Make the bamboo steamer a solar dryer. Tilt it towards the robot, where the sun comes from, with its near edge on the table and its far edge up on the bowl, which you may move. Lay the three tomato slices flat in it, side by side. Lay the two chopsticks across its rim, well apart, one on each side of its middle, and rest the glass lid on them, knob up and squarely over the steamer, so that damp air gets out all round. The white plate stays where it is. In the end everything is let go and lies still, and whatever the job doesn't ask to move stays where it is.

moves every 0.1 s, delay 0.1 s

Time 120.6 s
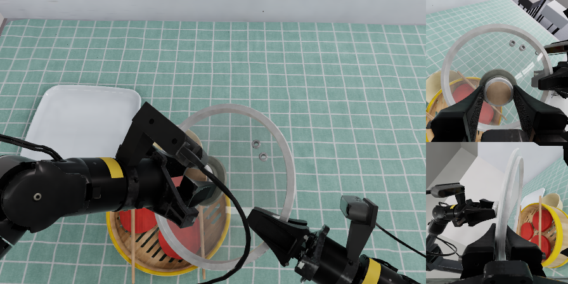C561 R511612284416497555526585545010 L494610296564568535565476428048

L501505502
R499499501 L501504502
R499498501 L500503501
R499498501 L500503501
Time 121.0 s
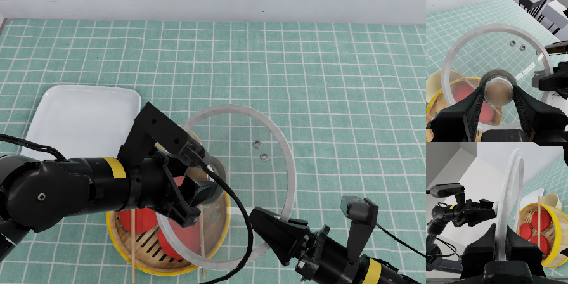C561 R512612284417497555527586544010 L495611296564568535566476429048

R499498500
R499497500
R499497500
R499497500
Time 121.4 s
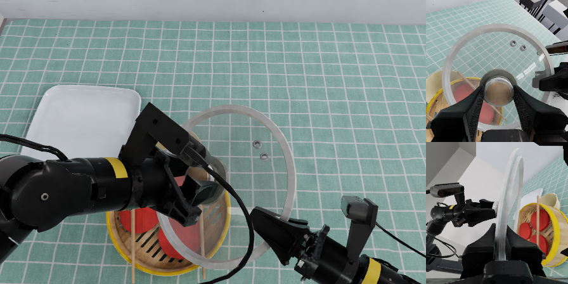C561 R512613285417498555527586544010 L495611297564568536566476429048

R499497500
R499497499
R499497499
R499497499501500501528
R499497499501500501528
R500500499501500501520
R501507499 L500496498503503500490
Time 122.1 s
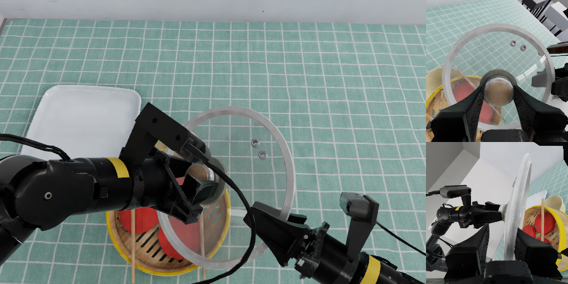C561 R511610285417494555525585547035 L495612297563569535568473432048

R502508499 L500496498503503501490
R502508499 L500496498503503501490
R501507500498500498500 L500497498502502500490
R512508494 L500497498
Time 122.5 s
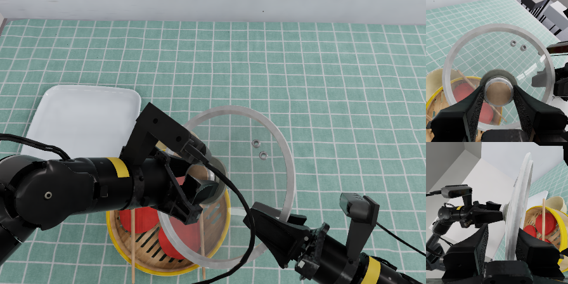C561 R511610285417493555524585547037 L495612297563569535567474430048

R520509489 L500497498
R524509486 L499497499
R517509489497501498500 L498495502
R515509491497501498500 L496494506501497499490
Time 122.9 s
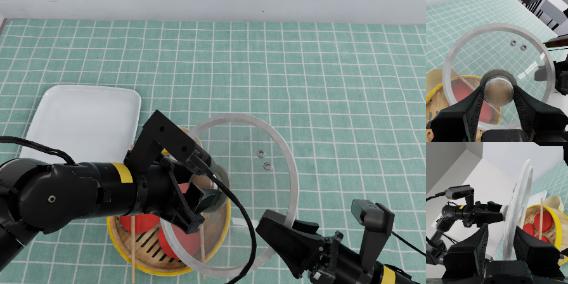C561 R515610282416493554524584548037 L496613295564570532564475427048

R515510492496501498500 L496494508502496498490
R515511492496500498500 L497494508502496499490
R513512491496500498500 L498495507501497499490
R510512491496500498500 L499495506
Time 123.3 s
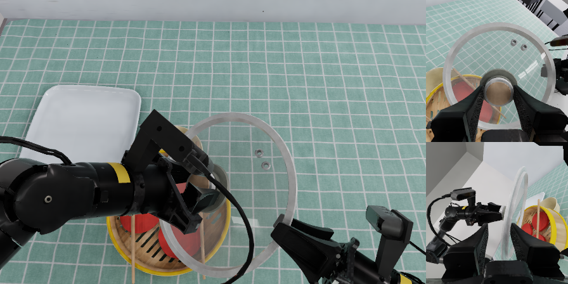C561 R519610280417492555524584548037 L495613295564570533564475427048

R510511491496499498500 L501495504
R510513492495500498500 L503495502
R510517492494500497500 L506495499
R507517494494500497500 L505495499
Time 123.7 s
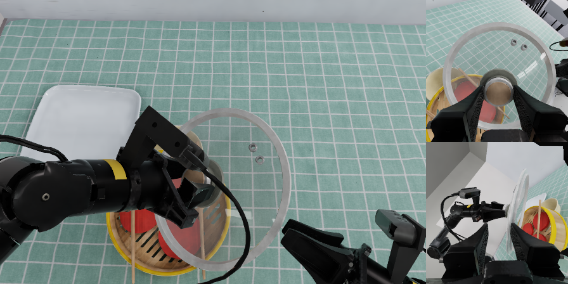C561 R522608278417490554523583550037 L493613297562570535566477429048

R505515496494500498500 L504496499
R503513497494500498500 L504498498
R503512497495500498500 L503499498
R503512497495500498500 L502500498
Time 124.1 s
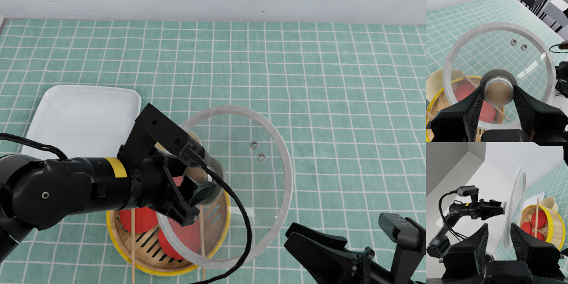C561 R523609277417491555524583550037 L494612297563569535566476429048

R502513498495500498500
R502511498495500498500
R501508499496501499500
R501506500
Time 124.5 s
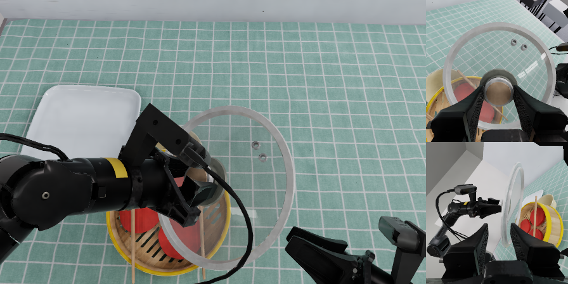C561 R523611276416493554524585548037 L494612297563569535566476429048

R501505502
R501504503
R501504502
R500504502
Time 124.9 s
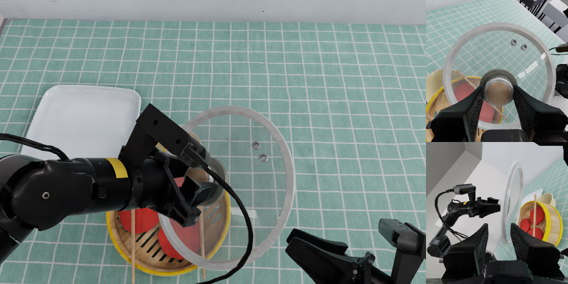C561 R523612276417494555524585546037 L494612297563569535566476429048

R500503502
hold
hold
hold
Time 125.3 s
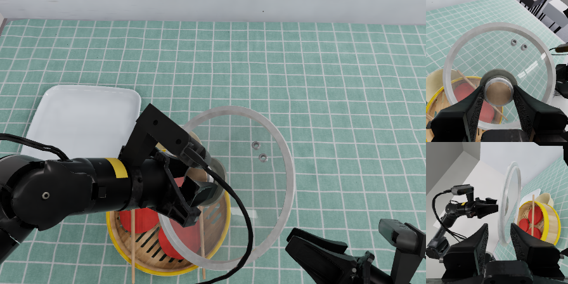C561 R524612276417495556525586545037 L494612297563569535566476429048

hold
R510502512499506500500 L494506497501498507490
R520504524497513500500 L488513495501496515490
R518504521497512500500 L488511496501496513490
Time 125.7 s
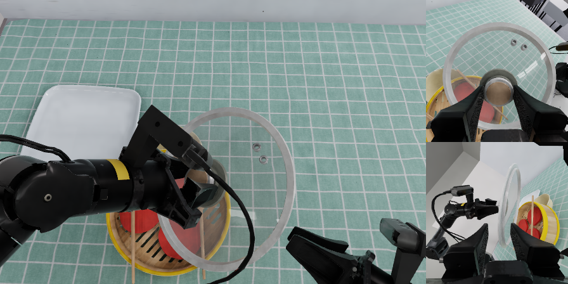C561 R525612278419495558526585545037 L494613296561571535567478429048

R522505524495515500500 L483511497502495516490
R527506526495517500500 L481512496503495518490
R522504520496514500500 L484508496502496515490
R525503520496515501500 L481510497503495517490
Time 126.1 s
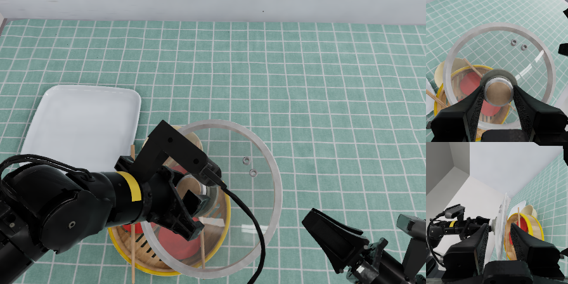C561 R532614285429498570533588535037 L491618294547580538572491431048

R530503522495517502500 L479512497503494519490
R537505525494520502500 L476516496504493522490
R541507525493521502500 L472521497504492524490
R529504516496514502500 L477517500503494518490
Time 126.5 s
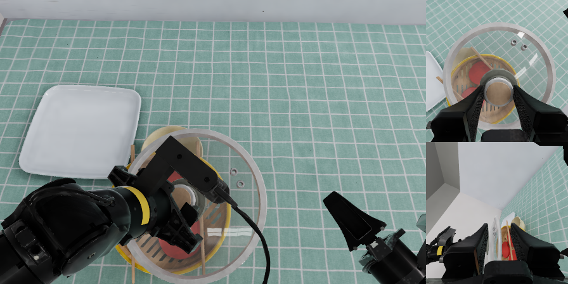C561 R542616292444502583538590523037 L486622292530586542576506435048

R526504513496513503500 L480519502502495515490
R525503510496512503500 L482519503502496513490
R526504511496513503500 L483520503502497513490
R519503507497509502500 L485515503501498511490
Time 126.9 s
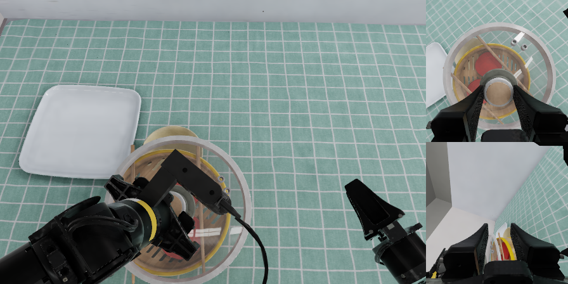C561 R551618297457506590539591513037 L483627291517588545577516438048

R516502505498508502500 L487512504501498508490
R515501504498507502500 L489509505502499506490
R515501504498507502500 L490509505502499506490
R514501504498506501500 L491509506502500505490
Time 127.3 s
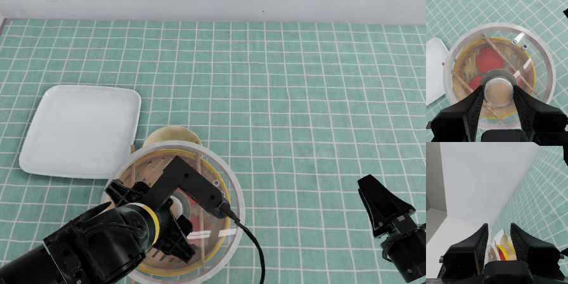C561 R556620298465508593538592506037 L481630291513589544577519439048

R512501503499505502500 L492507507502500505490
R511500503499505502500 L492507507502500504490
R510500502499504502500 L492507507502500505490
R510500503499505502500 L492507507502500505490
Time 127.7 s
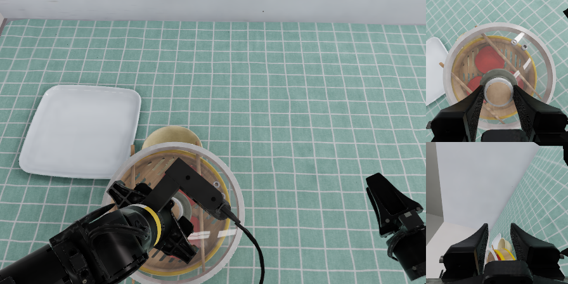C561 R559620299470510595538593502037 L481632291513589544577519439048

R507499502499503502500 L491505506502499505490
R504498501 L491504506502499505490
R501498500 L490503506502499504490
R500497500 L491502506502500504490
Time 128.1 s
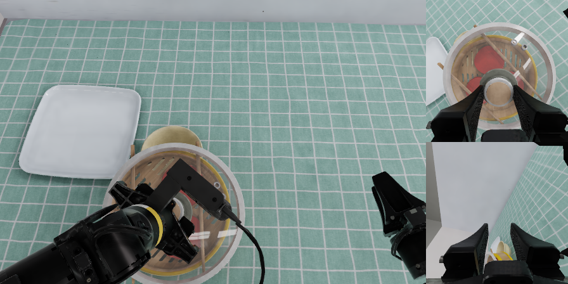C561 R562621300473512596536593499037 L482633291513589544577519439048

R500496500 L491502505502500504490
R500496500 L492501504502500504490
R500497500 L494501503502500503490
R500498500 L496501501
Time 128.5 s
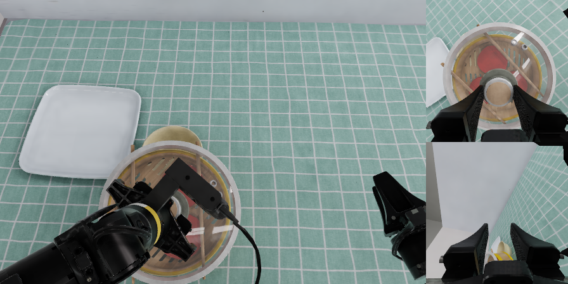C561 R562621300473511596536593499037 L480633293511588546576522439048

L498501500
hold
hold
hold
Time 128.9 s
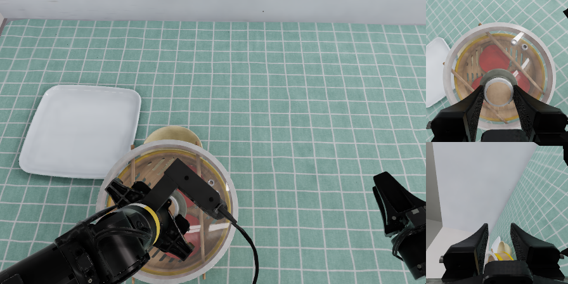C561 R562621300473511596536593499037 L479634293510588546576524439048

L500500500500500500525
L500500500500500500525
L500500500500500500522
L499502498498500500505
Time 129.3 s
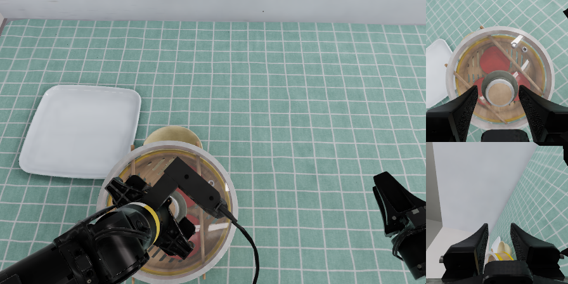C561 R562621300473511596536593499037 L480633294510587548576524440069

L499503497
L499503498
L499503497
L499487492500500500500
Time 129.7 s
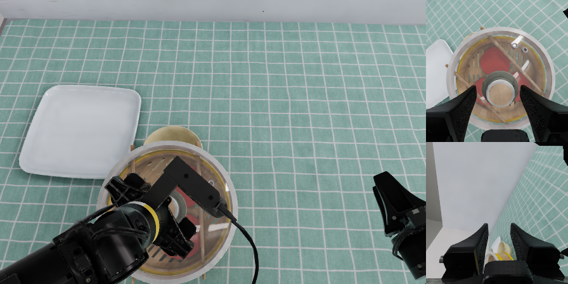C561 R562621300473511596536593499037 L479633294510587547576524439072

L499472488502500499500
L494468485504500498500
L490473483504499497500
L479481480507499496500
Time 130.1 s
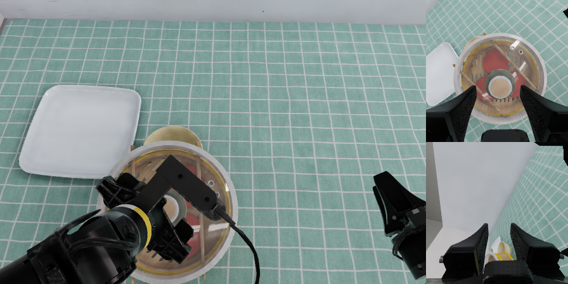C561 R562621300473511596536593499037 L479625291513586550577523440072

L472486478508499496500
L470492479508499497500
L474495483507499498500
L478497486506499499500
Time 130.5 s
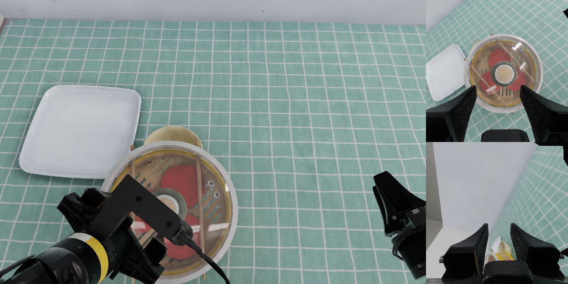C561 R562621300473511596536593499037 L472619285519580557578523442072

L481499489505499499500
L484500491504499500500
L487501493503499500500
L488502494503499501500
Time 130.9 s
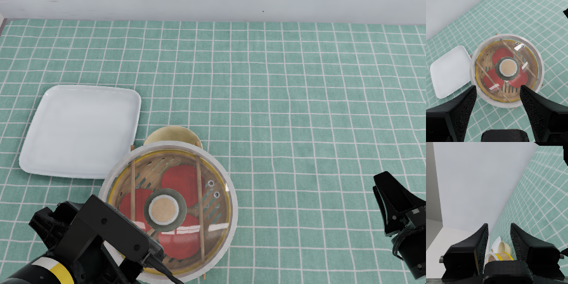C561 R562621300473511596536593499037 L467617281522575562580523444072

L489502494
L489502495502499501500
L489502495502499501500
L491503496
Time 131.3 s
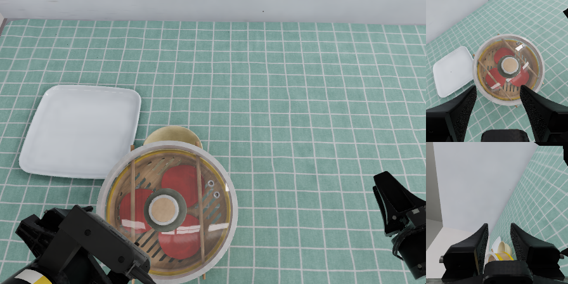C561 R562621300473511596536593499037 L464616279523573564580523445072

L493504498
L495504499
L496505499
L496505500
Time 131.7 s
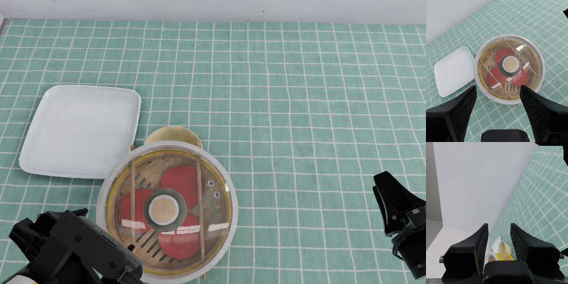C561 R562621300473511596536593499037 L463615279524572565580523445072

L496504500
L497503500
L498502500
hold
